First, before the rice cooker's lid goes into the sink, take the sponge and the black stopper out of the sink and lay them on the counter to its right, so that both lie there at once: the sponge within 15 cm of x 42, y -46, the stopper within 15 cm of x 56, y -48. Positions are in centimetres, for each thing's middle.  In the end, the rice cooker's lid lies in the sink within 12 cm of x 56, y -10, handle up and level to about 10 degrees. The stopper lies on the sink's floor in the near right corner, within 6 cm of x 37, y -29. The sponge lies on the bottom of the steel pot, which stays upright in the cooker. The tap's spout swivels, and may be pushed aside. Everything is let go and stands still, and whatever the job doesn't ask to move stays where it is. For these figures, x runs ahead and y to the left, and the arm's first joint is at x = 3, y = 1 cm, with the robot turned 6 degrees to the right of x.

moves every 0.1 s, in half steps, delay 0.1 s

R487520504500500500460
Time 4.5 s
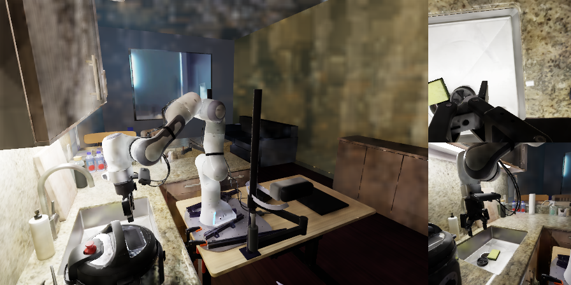C514 R411631449512599502531498405087e485525525

R473542508501500502460
R444580516499500504460
R420612525500500506461
R399640533500498506470
R388656537500498506480
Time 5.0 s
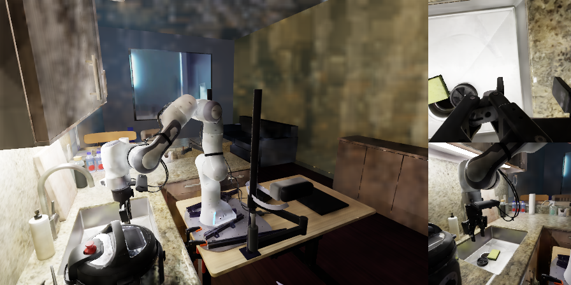C514 R405642451510600501530498405052e479527523

R383664536500496506489
R383664534500496506500
R382662530498496509500
R379658527498496509500
R378654525498496509500
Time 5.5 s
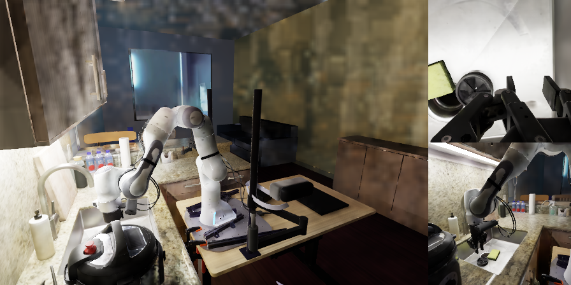C514 R386671458505600501529499404036e458535515

R378652523500496508500
R390632517500496506500
R404614513500496506500
R431572505499496504500
R452538501499496504500
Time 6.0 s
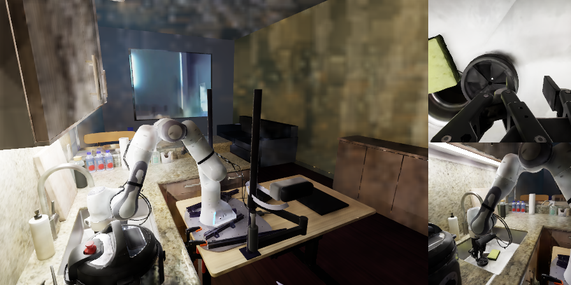C514 R370697463502600500529499404036e439549509

R468510497499494504500
R477496498501494504500
R482492501
R486494502
R488496503
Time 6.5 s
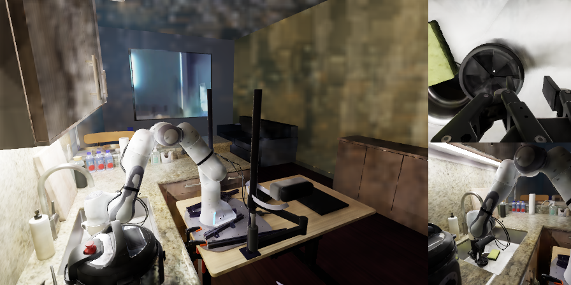C514 R366700462501600500530499405036e435553508

R493498504
R497500505
R501502504
hold
hold
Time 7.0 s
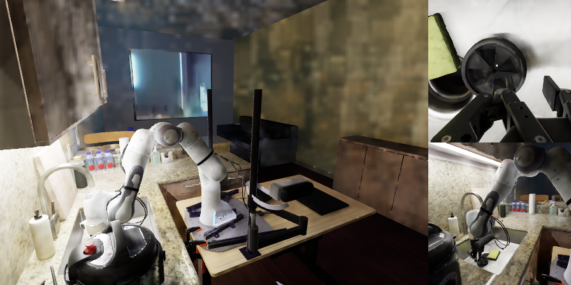C514 R365699463500600500532500405036e435553508

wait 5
R503522497
R507544496
R505562496
R500572494
R495564491
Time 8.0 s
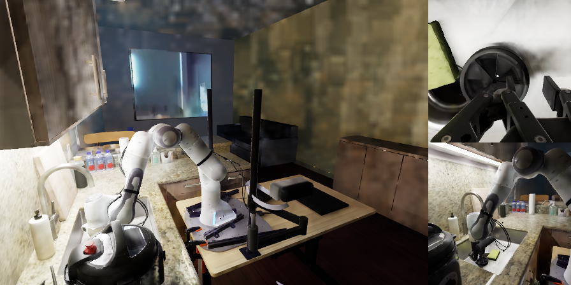C514 R367705464502600501532500405036e434555507

R491554492
R489534491
R489516491
R500500500500500500500
hold
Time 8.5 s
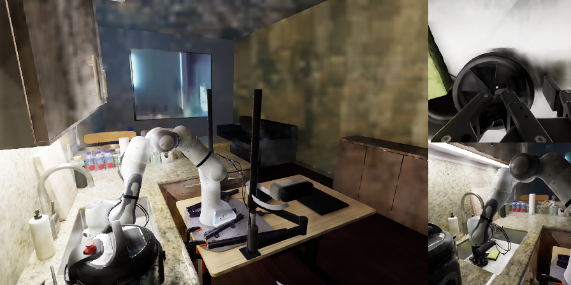C514 R367711464502600501532500405036e431559506

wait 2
R499502498499500502500
R499502496
R499502496497500505464
R499502496497500505464
R499504498499500504467
R502504499499500502477
R502504499499500502486
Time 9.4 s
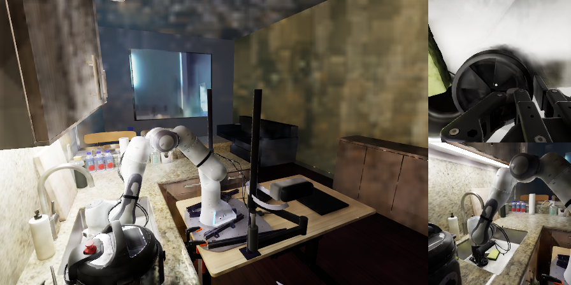C514 R366710463502600501533500405011e431559506

R502504499499502502492
R502504499499502502492
R502504499499502502492
R502504499
R502504499
R502504499
R502504499
R502488499
R502472499
R502446499
R502420499
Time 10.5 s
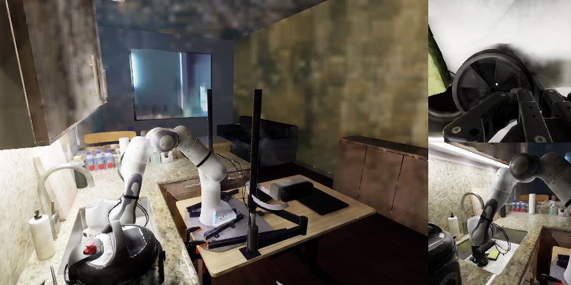C514 R366710463501600500533500406008e431559506

R506426500
R512440505
R518460505
R520474505
R518480505
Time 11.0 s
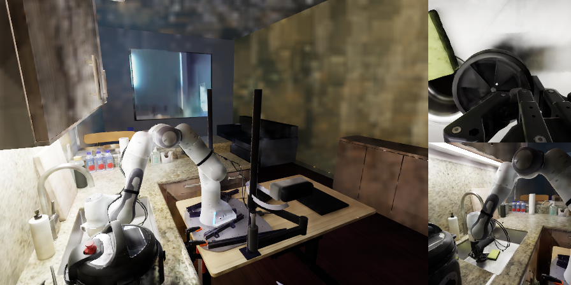C514 R364703463499600500533500406008e434555507

R516480504
R513480501
R510482499
R508490498
R504496499
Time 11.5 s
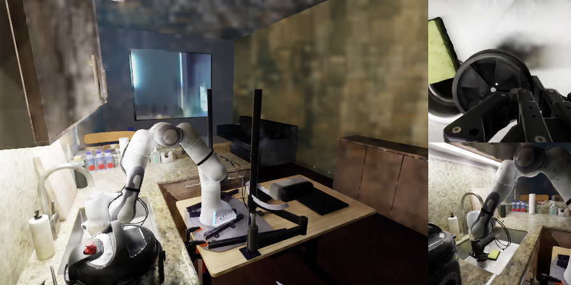C514 R366700463500600501533501406008e435553508

hold
R499506498
R498506499
R497504497
R497504497
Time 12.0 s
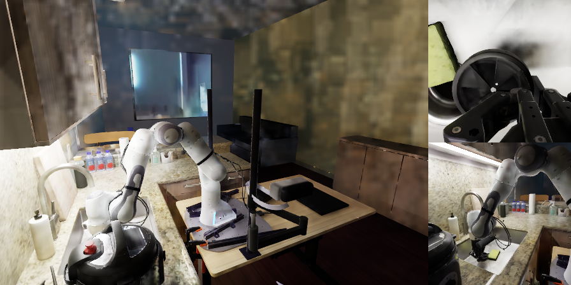C514 R367700463501600500532500405008e436552509

R497504497
R497504497
R497504497
R495504497
R496484501
R497464503
R500446523501506502492
R506430544501510504492
R519420586500520506492
R531416622500526508492
R532410653501528510492
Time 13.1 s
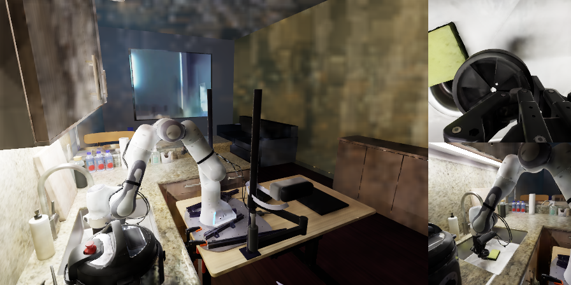C514 R366693468499600499526500403008e440547512

R525406668499528513492
R507404667499522511492
R489404663499516511492
R461408655500510506492
R443414648501506502492
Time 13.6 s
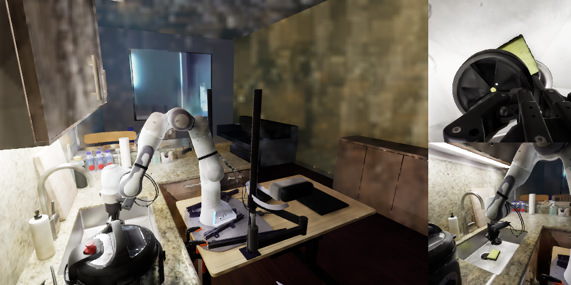C514 R365678498494600500510501400008e451536523

R425424638
R409432632501502498492
R395442628501500496492
R385452627500502494492
R376464627500500494492
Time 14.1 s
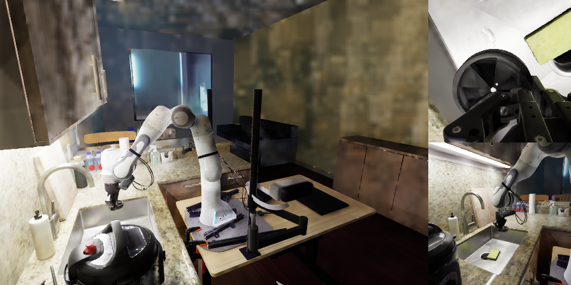C514 R351664524494600501504501400008e453534531

R371474629500500492492
R370484627500500492492
R368490628500500492492
R382504611498500494492
R395514597498500494492
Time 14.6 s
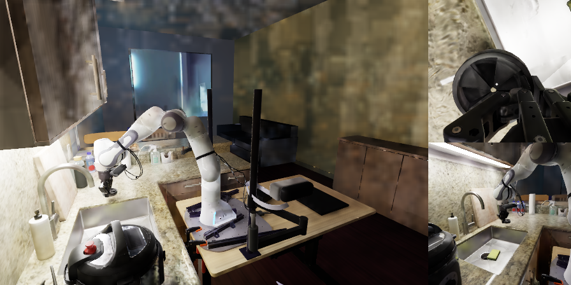C514 R332658548498600500500500400008e442541537

R418534569
R437546547
R455552525
R468552513
R477540509
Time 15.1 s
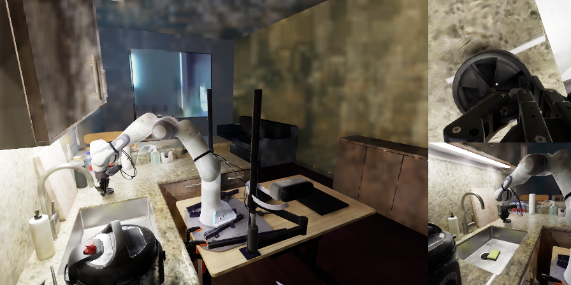C514 R321664559501600499499499400008e431551541

R481530507
R481516507
R481506507503496503492
R481502507503496503492
R483502507503496503492
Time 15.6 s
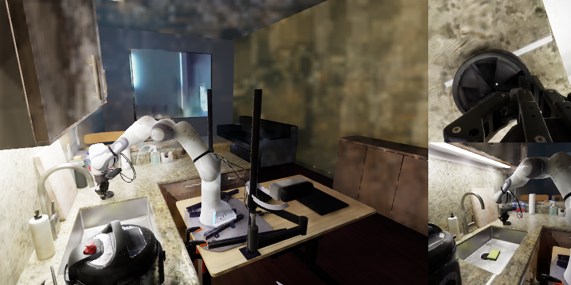C514 R321669559502600499499499400008e428554541

R483502507503496503492
R485502506503496503492
R486500508
R492502507
R495500506
